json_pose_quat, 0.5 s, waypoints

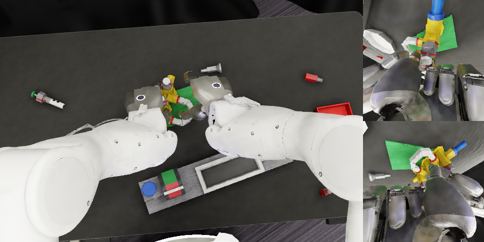R 520 -39 84, 11 32 -94, -96 28 -2, 80, tips -59 -52 202, -58 -145 199, -28 -76 99, -8 -78 92, 10 -84 81. L 515 33 71, 10 -16 -98, 91 42 2, 30, tips -44 81 199, -43 121 200, -19 77 101, 2 79 94, 19 86 84. Camera 241 7 956, 25 -2 -97, -10 -100 0
{"right": {"position": [0.520, -0.039, 0.084], "rotation": [0.145, -0.594, 0.785, 0.095], "gripper": 0.080, "thumb": [-0.059, -0.052, 0.202], "index": [-0.058, -0.145, 0.199], "middle": [-0.028, -0.076, 0.099], "ring": [-0.008, -0.078, 0.092], "little": [0.010, -0.084, 0.081]}, "left": {"position": [0.515, 0.033, 0.071], "rotation": [0.084, 0.539, 0.837, -0.042], "gripper": 0.030, "thumb": [-0.044, 0.081, 0.199], "index": [-0.043, 0.121, 0.200], "middle": [-0.019, 0.077, 0.101], "ring": [0.002, 0.079, 0.094], "little": [0.019, 0.086, 0.084]}}

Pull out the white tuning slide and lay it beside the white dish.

{"right": {"position": [0.481, -0.044, 0.086], "rotation": [0.142, -0.552, 0.816, 0.099], "gripper": 0.082}, "left": {"rotation": [0.084, 0.538, 0.838, -0.042], "gripper": 0.000}}
